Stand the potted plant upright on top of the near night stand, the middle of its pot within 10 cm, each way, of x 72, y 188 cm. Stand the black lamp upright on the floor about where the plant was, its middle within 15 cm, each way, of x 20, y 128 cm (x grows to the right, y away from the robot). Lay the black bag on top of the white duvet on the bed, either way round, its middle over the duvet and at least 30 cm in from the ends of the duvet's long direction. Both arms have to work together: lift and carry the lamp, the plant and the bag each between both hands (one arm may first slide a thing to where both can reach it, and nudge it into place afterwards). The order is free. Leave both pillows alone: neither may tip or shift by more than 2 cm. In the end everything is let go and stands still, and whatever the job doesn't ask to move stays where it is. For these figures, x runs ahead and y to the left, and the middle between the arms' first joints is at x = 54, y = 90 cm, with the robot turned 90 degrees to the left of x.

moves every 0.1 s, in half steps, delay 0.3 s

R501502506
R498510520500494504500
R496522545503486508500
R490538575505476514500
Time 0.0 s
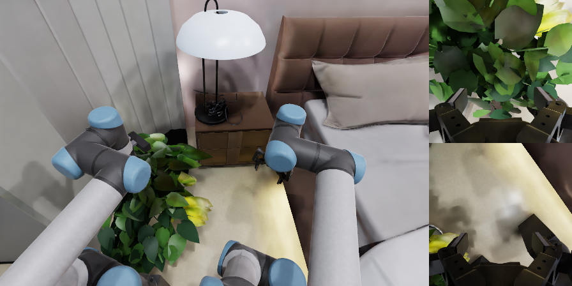C547 R553666359496600497577501436085 L429664353499600498576500435085

R487556606508466521500
R482576634512458527500
R474598659515448531500
R467622680519442536500
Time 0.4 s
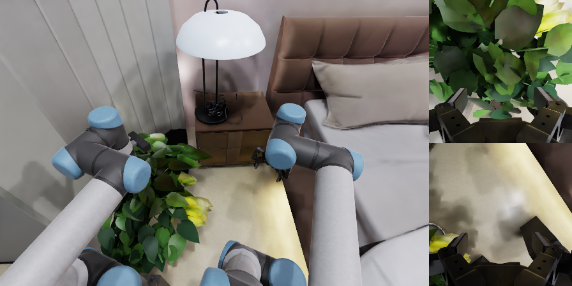C547 R553669363494600498580504440085 L429664353499600498576500435085

R459646692525434538500
R449670699530428542500
R457638652525444532500
R449656651529442534500
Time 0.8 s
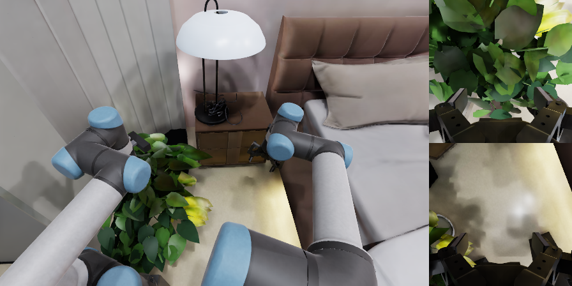C547 R551679381481598501589517458085 L429664353499600498576500435085

R440674646533438537500
R429706649542432541500
R440670616535444533500
R429688607539442535500
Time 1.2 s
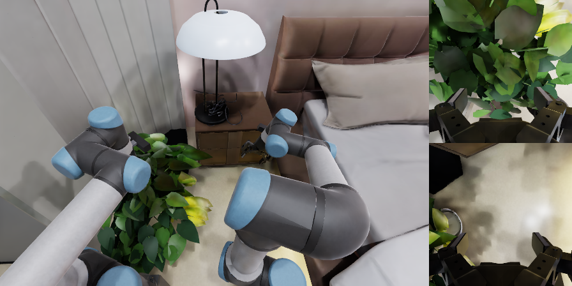C547 R545697403466594506593535485085 L429664353499600498576500435085

R420704593545442536500
R407730582554438539500
R423686559543450532500
R413696542549450534500
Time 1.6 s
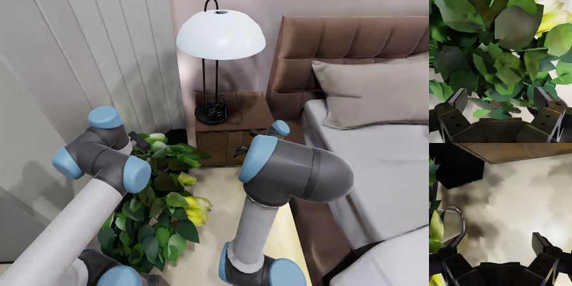C547 R537722420448585509585550518085 L429664353499600498576500435085

R408702522553450534500
R398716505559448535500
R390722483565450536500
R388718460567452536500
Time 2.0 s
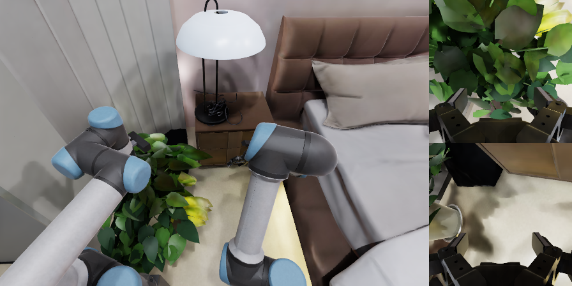C547 R527746428434574513570555546085 L429664353499600498576500435085

R390704439567458534500
R395682425563462533500
R404660416559468529500
R414634413552474526500
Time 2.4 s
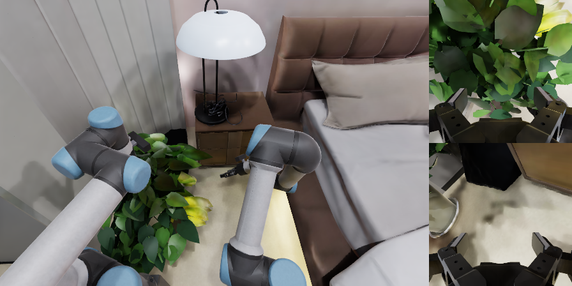C547 R515773427421559516550547573085 L429664353499600498576500435085

R427610418544480522500
R442584429536484517500
R457560444525488512500
R472538460517492507500
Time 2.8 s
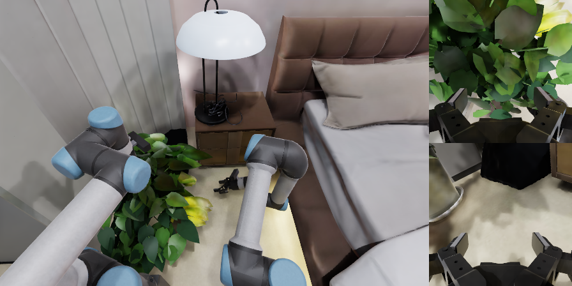C547 R505790419413547517536534587085 L429664353499600498576500435085

R484522475508496505500
R491512485
R493506491
R495504494
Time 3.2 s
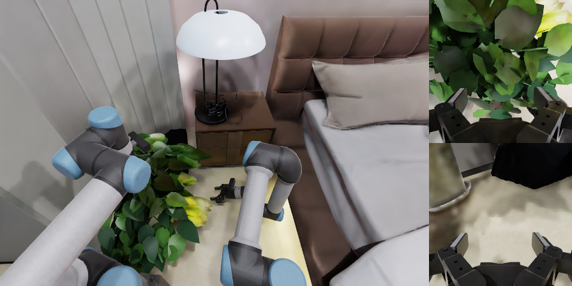C547 R499798412410540518529525592085 L429664353499600498576500435085

R495504494
R498502496
R498502496
hold
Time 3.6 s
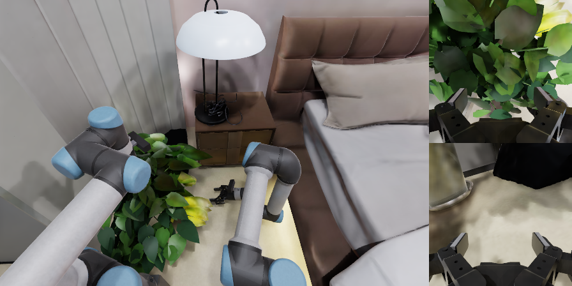C547 R499798411410539518529524593085 L429664353499600498576500435085

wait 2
L500504502
L497512512502494500500
L494528525502488498500
L488546541504480498500
L479568558506472497500
L468588571508464495500
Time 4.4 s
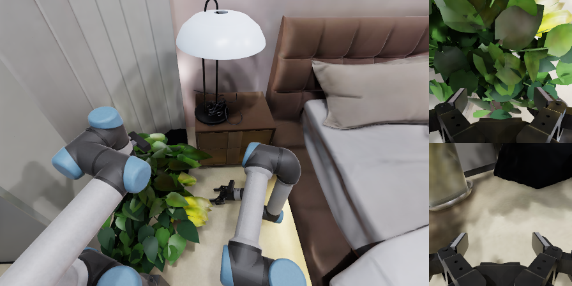C547 R498799411409538518529524593085 L429665353499600499577500436085

L457606580510456495500
L443624583509450493500
L429638582511444493500
L414652576513438493500
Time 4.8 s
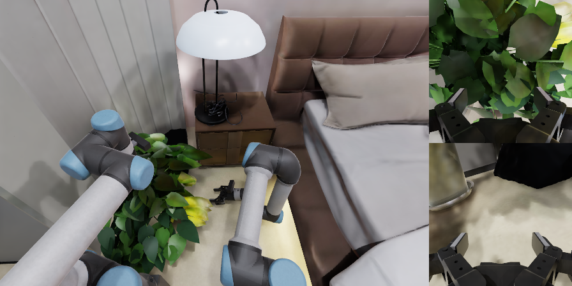C547 R498799410409538518529524593085 L427671359500600501583500444085

L399660567513436493500
L388666552515432493500
L379668535515430491500
L373666515515430491500
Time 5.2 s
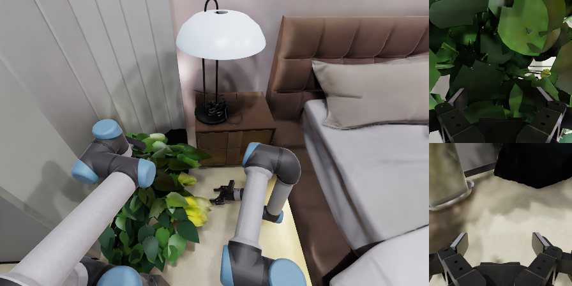C547 R498799410409538518529524593085 L420687370502600506593500464085

L371660497515430491500
L374652479515432493500
L378642462515434493500
L385628450513438493500
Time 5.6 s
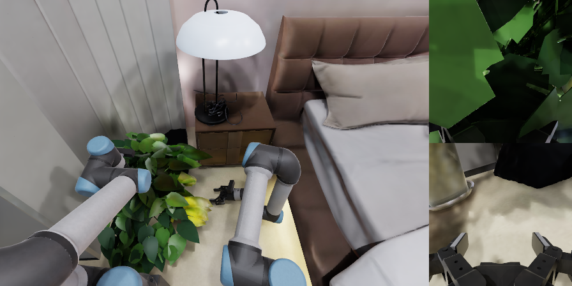C547 R498799410409538518529524593085 L406707375503599513600498491085

L394614441513442493500
L406598436511448493500
L420584437512452495500
L435568441510460495500
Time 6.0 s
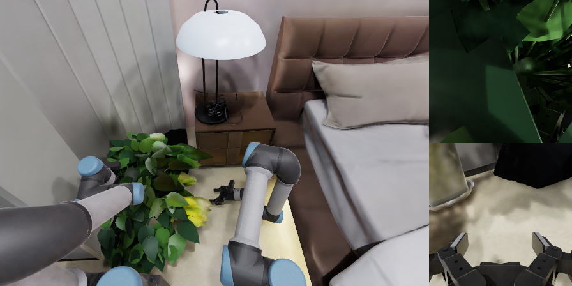C547 R498799410409538518529524593085 L389726371501598521597494522085

L449554450508468497500
L464538461506476497500
L478524474504484498500
L489514485502490498500
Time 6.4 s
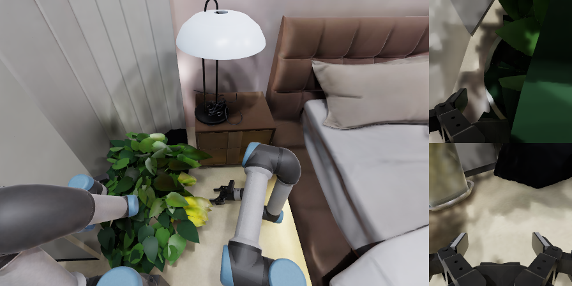C547 R498799410409538518529524593085 L381735365499597525592491537085

L493508493
L498504496
L498502496
L500502498
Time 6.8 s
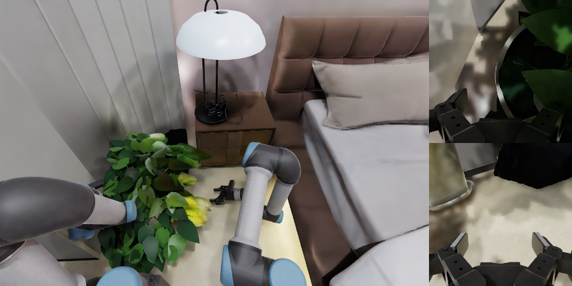C547 R498799410409538518529524593085 L377738361498596527589490544085

R496496504498500498500
R485486517493498493500
R469470537487494485500
R447448559480492476500
R422422577473494466500
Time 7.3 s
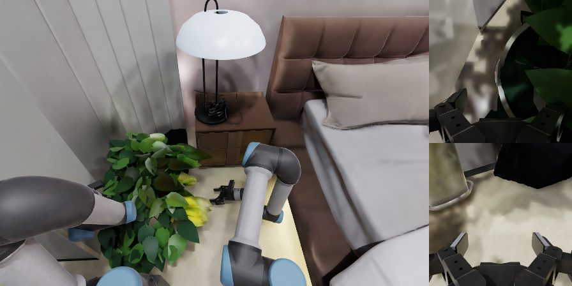C547 R498799411409539518529525593085 L377739361498596527588489545085

R398392591470496460500
R376360597470500454500
R358330597472506452500
R347308588476512452500
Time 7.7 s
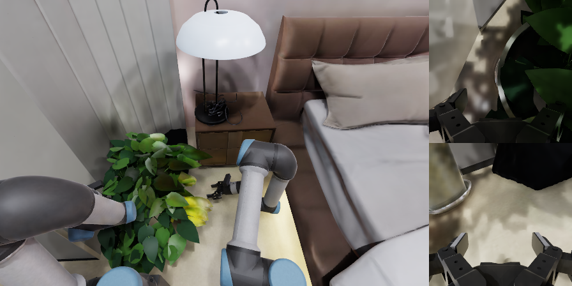C547 R493793417413548512529529591085 L377739361498596527588489545085

R379346563483510463500
R380340549489514467500
R387344536492516473500
R396352527496516476500
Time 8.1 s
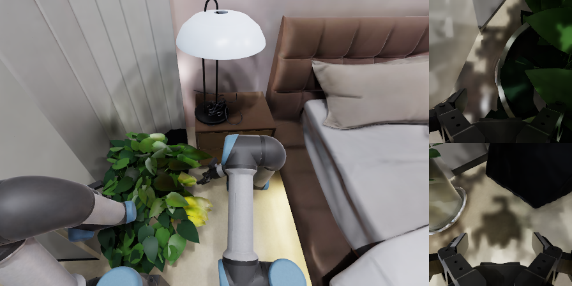C547 R478775428424565506536534587085 L377739361498596527588489545085

R413376520496514480500
R441414511499510488500
R462446505499506492500
R480472504
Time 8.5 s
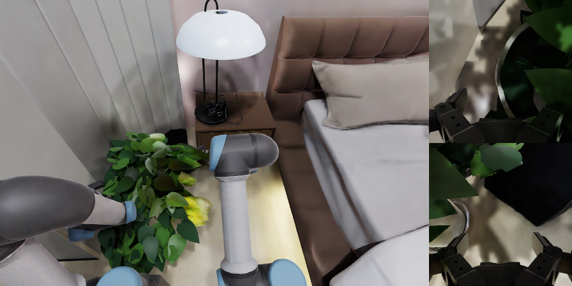C547 R463755433434575508546533582085 L377739361498596527588489545085

R490486501
R494492501
R496496500
R496498502
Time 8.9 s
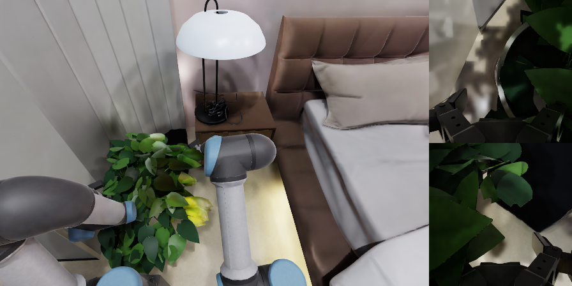C547 R459749434437577509550531581085 L377739361498596527588489545085

R498498502
hold
hold
hold
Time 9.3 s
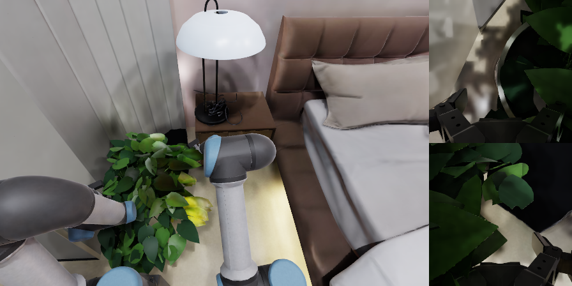C547 R458748434437577509550531581085 L377739361498596527588489545085

R495502494498500498500
R480500480491504493500
R458500457485510485500
R436496429476516476500
R415492403469524465500
R403486376466532457500
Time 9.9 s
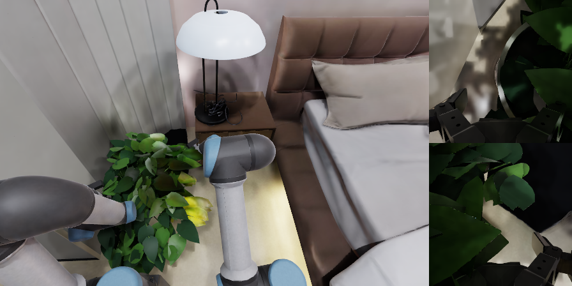C547 R457748433438578509550532580085 L377739361498596527588489545085

R397478356465538449500
R400468344471540444500
R410462339477542444500
R422456344485542445500
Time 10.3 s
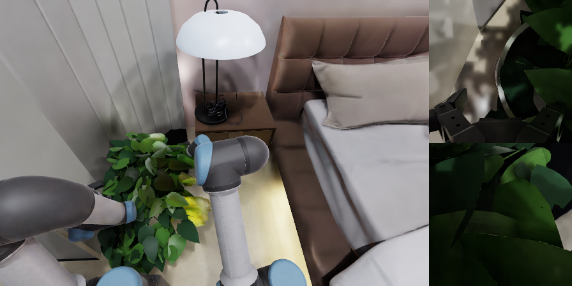C547 R446747421451587503564533570085 L377739361498596527589489545085

R437454357492538451500
R451456378496532458500
R468466408499524470500
R481476439500516480500
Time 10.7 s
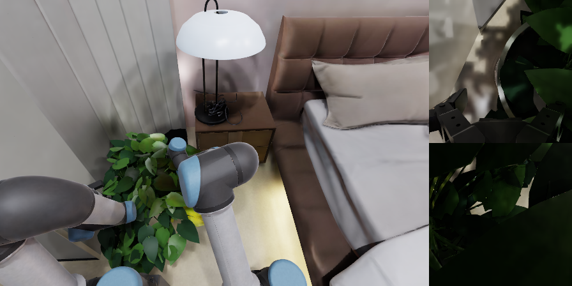C547 R436743402473596501581522554085 L377739361498596527589489545085

R489486465501510488500
R494492482501506494500
R497496492
hold
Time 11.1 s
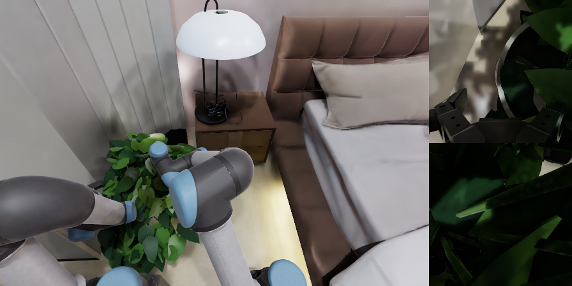C547 R432739391485599502588512546085 L377739361498596527589489545085

hold
hold
hold
hold
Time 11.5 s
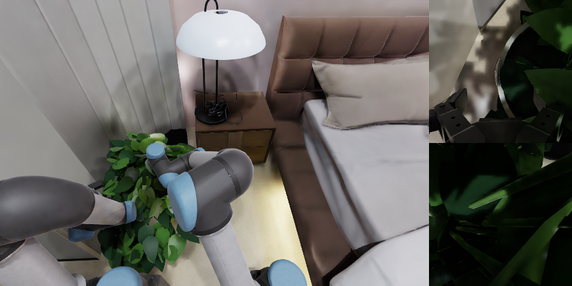C547 R431738391487599503589511545085 L377739361498596527589489545085

R498512502500500500484 L498512504500502502484
R496524502500500500484 L497522508500502502484
R496530502500500500484 L497528510500502502484
R496538502 L497532512
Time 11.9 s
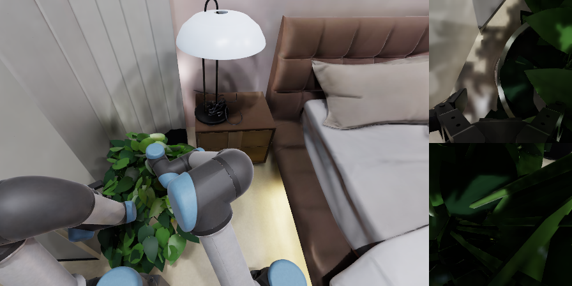C547 R431738391487599503589511545085 L377739361498596527589489545085

R494540503498498500484 L499534512500500500479
R494540503498498500487 L499534510500500500487
R494538505498498500487 L499532510500500500487
R496532502498500500487 L499526508498500500487
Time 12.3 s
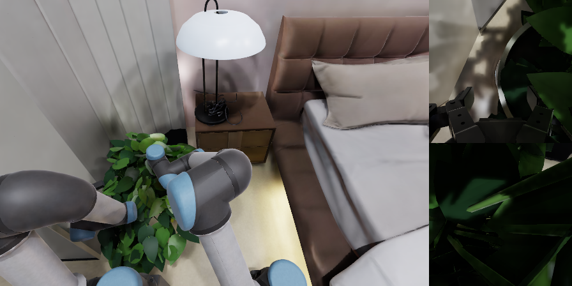C547 R431740391486599503589511545069 L377741362497596527589490545069

R496530502500500500494 L501524506498500500490
R496528502500500500495 L501524506498500500495
R498528502500500500495 L501524506500500500495
R498528500498500500495 L501524506500500500495
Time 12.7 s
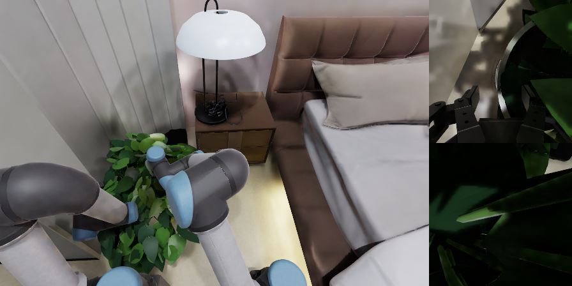C547 R430744391486599503588511545055 L376745363497596527589490545056

R498528500 L501522506
R498526500 L500520504
R498524500 L500518504
R498522500 L500516502
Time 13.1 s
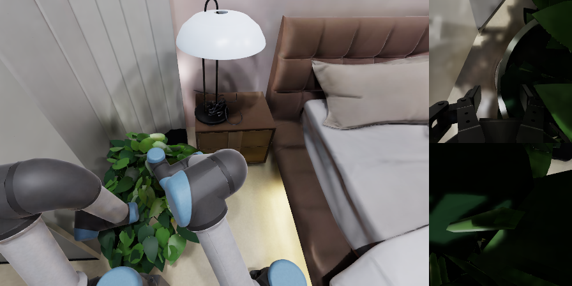C547 R430747391486599503588511545051 L376747364497596527589490545051

R498520500 L500514502
R498520500 L500514502
R498518500 L500514502
R498518500 L502512502
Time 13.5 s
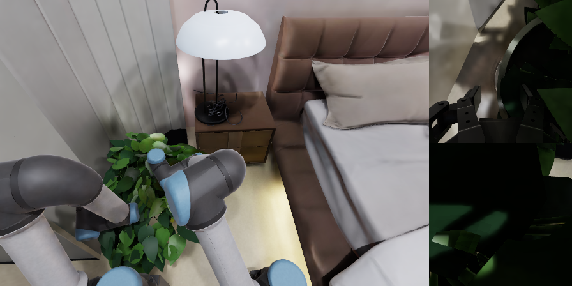C547 R430748392486599503589511545051 L376749365497596527589490545051

R498518500 L502512502
R498518500 L502512502
R498516500 L500512502
R498516500 L500512502
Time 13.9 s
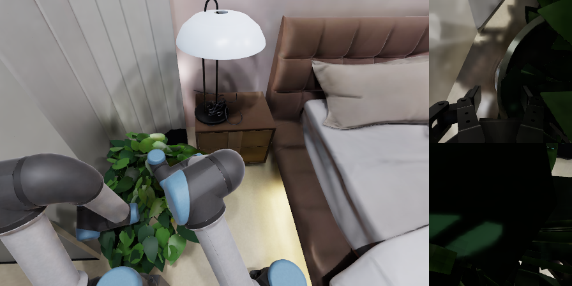C547 R429750392486599503589511545051 L376750365497596527589490545051

R500516500 L500512502
R500516500 L500512502
R500516500 L500512502
R498518500 L500512500
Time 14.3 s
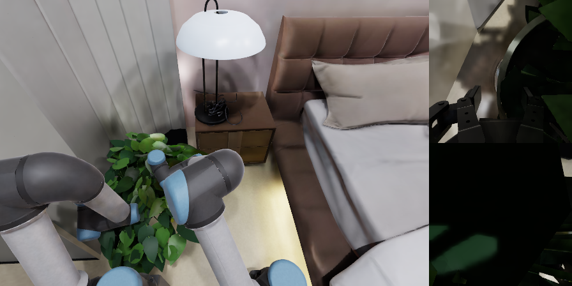C547 R429751392486599503589511545051 L376751365497596527589490545051

R498518500 L502512500
R498516500 L502510500
R500514498500500500460 L502508500498500500460
R500510498500500500460 L502506500498500500460
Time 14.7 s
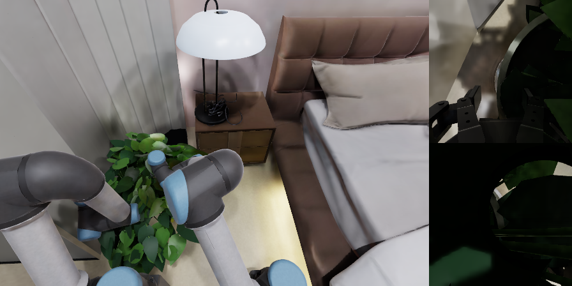C547 R429751392486599503589511545051 L376752366497596527589490545051

R500510498500500500460 L500504500498500500460
R502510498 L500504498
R502508498498500498463 L500504498500500500460
R502506498498500498479 L500502498500500500472
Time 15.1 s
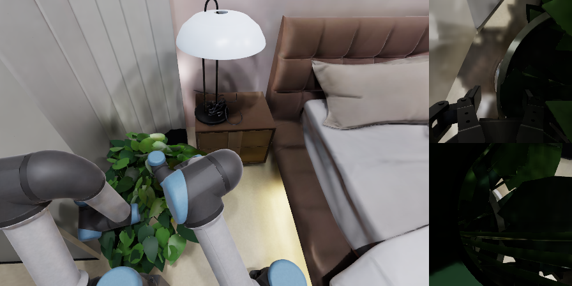C547 R429752392486599503589511545036 L376753366497596527589490545042

R500500500500500500500 L500500500
L500500500500500500504
R500498500
R502496498500500500514
